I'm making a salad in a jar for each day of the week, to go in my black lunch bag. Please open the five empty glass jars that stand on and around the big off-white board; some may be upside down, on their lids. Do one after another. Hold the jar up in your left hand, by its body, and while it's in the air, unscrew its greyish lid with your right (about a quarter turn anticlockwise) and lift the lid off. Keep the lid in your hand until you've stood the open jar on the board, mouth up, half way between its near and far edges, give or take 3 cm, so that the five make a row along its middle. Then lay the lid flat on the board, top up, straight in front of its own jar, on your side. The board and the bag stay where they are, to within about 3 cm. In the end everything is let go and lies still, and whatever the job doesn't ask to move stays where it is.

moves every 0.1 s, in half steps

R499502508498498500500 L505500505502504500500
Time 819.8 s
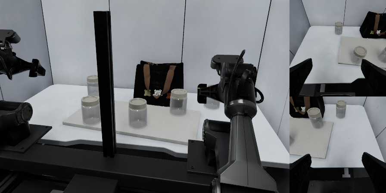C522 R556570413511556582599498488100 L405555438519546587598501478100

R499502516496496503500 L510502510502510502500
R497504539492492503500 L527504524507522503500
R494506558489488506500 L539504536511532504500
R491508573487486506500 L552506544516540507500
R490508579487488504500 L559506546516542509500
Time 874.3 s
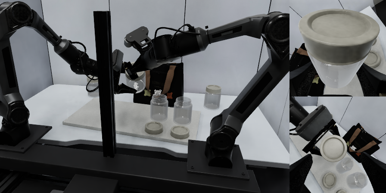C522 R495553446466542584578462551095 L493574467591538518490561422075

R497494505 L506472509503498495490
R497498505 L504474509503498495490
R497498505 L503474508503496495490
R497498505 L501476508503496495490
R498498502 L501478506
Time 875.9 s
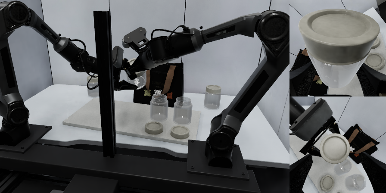C522 R494554450468541586578460548095 L494571469591536520493563423075

R475520543
R478518538
R483514529
R488510524
R490506514
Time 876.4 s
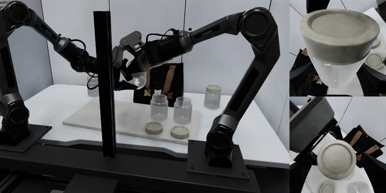C522 R491558457467541585577460549095 L494571469591536520493563423075

R493504505
R496502501500498502464
R498500500498498502464
R498502500498498500478
R498502500498498500488
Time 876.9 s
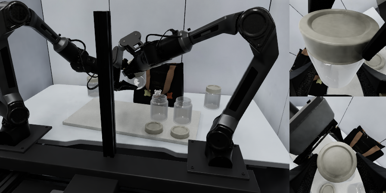C522 R490558457467541585578461549071 L494571469591536520493563422075

R498502500498498500488
R498502500498500500489
R500502498499494496490
R500502498499490494490
R500502498499480484490
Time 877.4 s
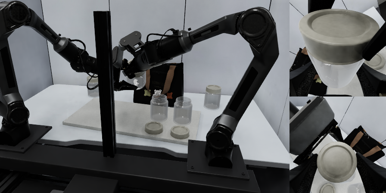C522 R490558458465542584576461551071 L493571469591536521493562422075

R500502498501468473490
R499502496502462467490 L504498497
R499502494502458463490 L504498497
R499502494502460465490 L504498497
R499504494503464469490 L504498497
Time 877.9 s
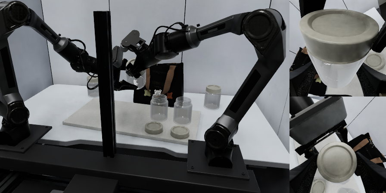C522 R490558457455550574554449567071 L493571469591536521494562421075

R501504494503470473490
R501502496500474478490
R501502496499476482490
R502500498499476482490
R502502498499478484490
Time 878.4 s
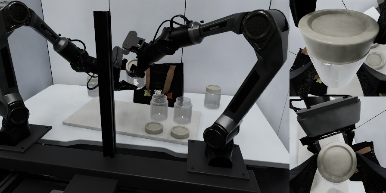C522 R490558457449557565531442575071 L493571469591536521493562422075

R502502498499478482490
R502502498498476480490
R502504498498474478490
R501506496498470476490
R501506496497466474490 L498504498
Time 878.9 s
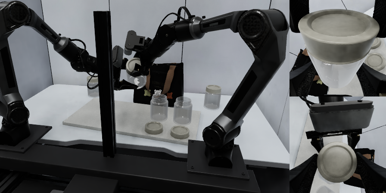C522 R491558457447564555508439579071 L494570469591535521493563423075

R501506496497464470490 L498504498
R501506496496462468490 L498504500
R499506496496460468490 L498504500
R502506498498458468490 L498504500
R502506498498460468490 L498504500
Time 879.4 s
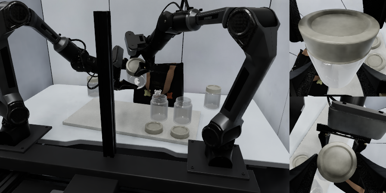C522 R491558456449577539473442577071 L494570469591535521493563422075

R502506498498460468490
R501502496496460468490
R501500496496460468490
R507480481498470476490
R510462466499478484490
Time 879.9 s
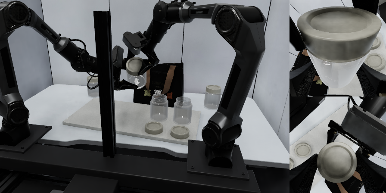C522 R492557455457587525443453567071 L494570469591535520493563422075

R513464469499488492490
R519472478501494496490 L496504503
R520480484 L495504505
R516488489 L497502507
R512492490 L497500507
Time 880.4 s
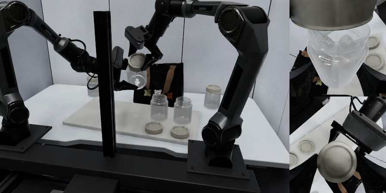C522 R494553453459588524440454565071 L494571468592535519492563423075

R508496490 L497500507
R506496491 L497500507
R505498491 L499500504
R505498491 L499500504
R505498493
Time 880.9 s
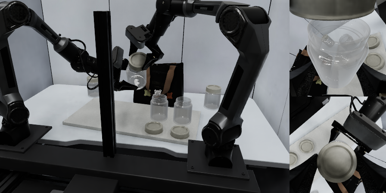C522 R495552452459588524440454565071 L494571468591536520492563422075

R503500495
R501502496
hold
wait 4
R499502496498506502490 L499502506495498497490
R499504494497512505490 L498506511489494494490
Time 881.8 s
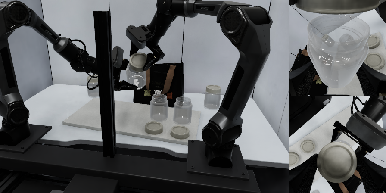C522 R495552451459588524440455566071 L494571469591536520493562422075

R499512492495528509490 L498520521478486490490
R496518491494538513490 L497536529469478485490
R495524493493546516490 L495552531463472486490
R495528497493548517490 L495562531461470487490
R496534499493548517490 L497566531461468489490
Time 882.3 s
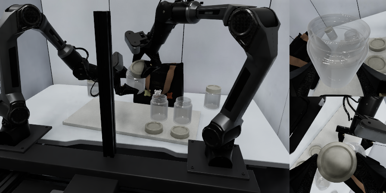C522 R496558447460587528463457582071 L493580475589534529512544411075

R496536499493548517490 L499566531463468488490
R496538501493548517490 L499570529464468490490
R494540503493548519490 L500572524464468490490
R494540503493548519490 L500574522464468490490
R494538503493546519490 L502572522465466488490
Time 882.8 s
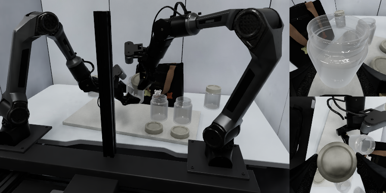C522 R496569445463586535497462592071 L491596482582540541537518409075

R496536503495544519490 L506570521468468489490
R496536503495542519490 L512566522472468489490
R494536503495540519490 L513560516482478491490
R494534503495538519490 L512556510491486494490
R492534501495536517490 L511544502497496494490
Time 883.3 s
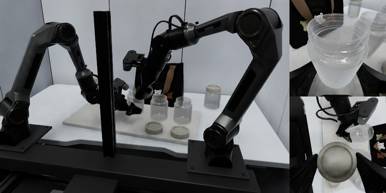C522 R497577444466585541529468590071 L491611486575545549554502416075

R492538501495534517490 L510534498
R492538501493532516490 L509522496
R494538501493530516490 L509514496
R492538501495530515490 L505512495
R492538501495528515490 L503512493
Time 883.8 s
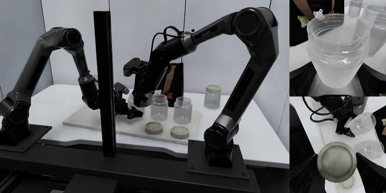C522 R498584443469584544552476582071 L492614486576542550554501416075

R492536501494526513490 L501512494500502502520
R492534501494526513490 L501512494501502504520
R494534501494524513490 L501512492501502504513
R494536501494524513490 L500514490
R494538499492524514490 L494506487
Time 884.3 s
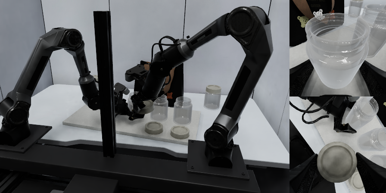C522 R498591443471584547569484570071 L493614486576542550554501416093

R494538499492524514490 L487496486
R494538499492524514490 L471480477
R494538499492524514490 L460462470
R492538499490522514490 L452448468
R490540500490522514490 L447444467
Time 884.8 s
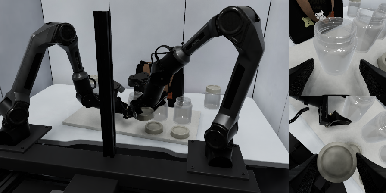C522 R498598443473584548582494556071 L486609481575543550555501416093

R479532510492518512490 L439452478500498500507
R471524519494516509490 L433462491500494500507
R461510529497508507490 L431478510498490502500
R452498537 L427492525498486502500
R450496541 L429502537498482500500
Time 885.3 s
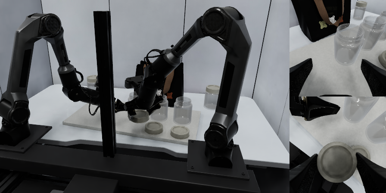C522 R493601447474584547587500549071 L473604483572543555560502420100

R451500543 L432506542498480500500
R456512548 L440506549500480498500
R460520550 L444510551500480500500
R467532553 L449516554498478500500
R469540554 L452518559498478500500
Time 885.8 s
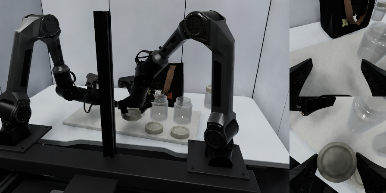C522 R486605456474585547587500548071 L462605494562542566572502430100

R474548547 L453514565500476500500
R476552539 L451514568500474500500
R482548524 L447512566500474500500
R484540515 L445512567498474500500
R487530508 L444510565496476503500
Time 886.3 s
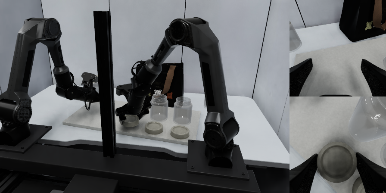C522 R484615461474584547587499549071 L453607508551541576583502444100

R491526506 L444510563496476503500
R494518503 L444510561494476503500
R496514501 L442510561494476503500
R498510498498498500519 L442508561494476501500
R500510498496498501519 L442510561496476501500
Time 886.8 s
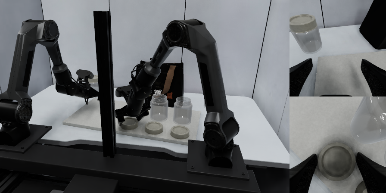C522 R483616462473583548587500549082 L442607521538542583591502458100

R500510498496498501512 L441510559496476501500
R500510498 L441510559496476501500
R499498496 L443508559496478501500
R501484494 L445508556496478503500
R505464491 L458508540496484503500
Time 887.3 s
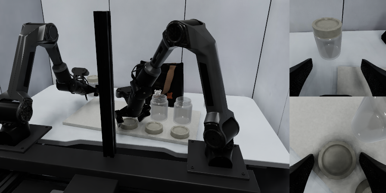C522 R483616461472585546586501550089 L432607534524541588596502472100

R505448491 L470508524496490503500
R505446491 L480508512496494501500
R509454492 L485508509
R507468495 L489506506
R503472495 L490508502
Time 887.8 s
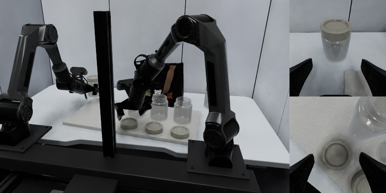C522 R484609460472585546587502549089 L429608537521542588597502476100

R501474496 L494508499
R501472496 L494508499
R499470496 L494506499
R499470496 L494506499
R497470496 L496504499
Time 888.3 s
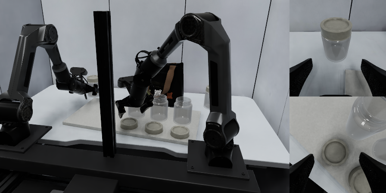C522 R486606459473585545587501549089 L429608537521542588597502476100

R496474499
R494480499
R494482501
R494484501
R494484501
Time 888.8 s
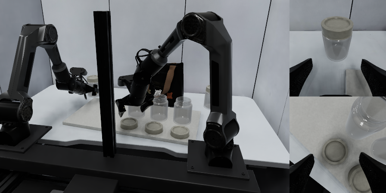C522 R486604459473585545587501549089 L428608537521543588597502476100

R494484501
R494488501
R496492501
hold
hold
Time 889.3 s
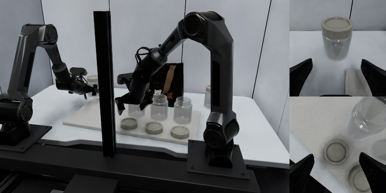C522 R485603459473584546587501549089 L428608537521543588597502476100

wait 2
L503502508
L505504515
L508510533
L510518545
L513524551
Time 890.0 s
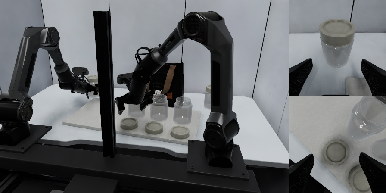C522 R485603459473584546587501549089 L429610543521542588597502476100

L513526552
L510526547
L509526541
L506522535
L506520532
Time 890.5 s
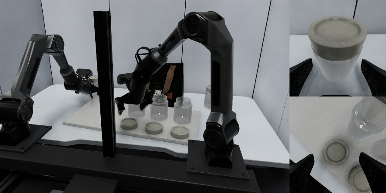C522 R485603459473584546587501549089 L432614552521543588597502476100

L504516524
L505514519
L502510512
L501506504
L500504500500498500463
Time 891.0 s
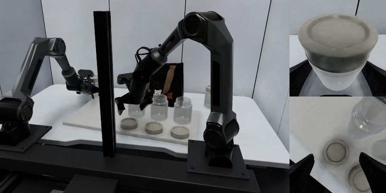C522 R485603459473584546587501549089 L432616555521543588597502476093

L500502500500498500463
L500502500500500500477
L500502500500500500489
L500502500500498500489
L500502500500500500489
L500486500
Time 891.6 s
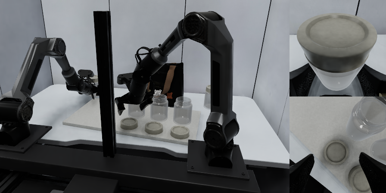C522 R485603459473584546587501549089 L432616555520543588597502477075

L502470500
L510446488500504502490
L519420480503508506490
L520422484507508503490
L533420480513516504490
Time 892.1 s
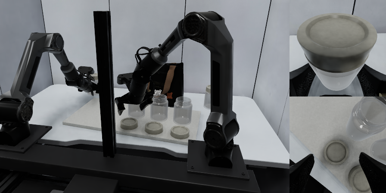C522 R485603459473584546587501549089 L433612552521547586597503474075

L541422468517520505490
L551426454518526509490
L556422451520530509490
L558420451522532508490
L558420449523532506490
